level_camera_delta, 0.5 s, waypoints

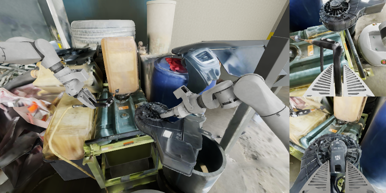R 122 455 512, -48 72 50, 73 1 68, 48. L -292 412 537, 42 90 7, 2 7 -100, 26. Base. Camera 1221, 0 55 84, 100 -1 0

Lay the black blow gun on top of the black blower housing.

R391501579501501500456 L500502499500500500474 B500500500
